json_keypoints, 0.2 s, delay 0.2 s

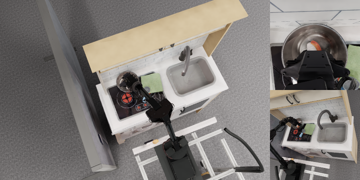R 393 96 89, 18 0 -98, 0 -100 0, 31. Camera -22 212 1341, 28 -11 -95, -35 -94 0
{"arm": {"points": [371.5, 96.1, 207.0, 393.2, 121.6, 89.0, 393.0, 70.1, 89.0]}}

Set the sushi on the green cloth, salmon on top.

{"arm": {"points": [370.1, 95.6, 228.7, 391.5, 116.4, 110.6, 391.3, 74.3, 110.6]}}
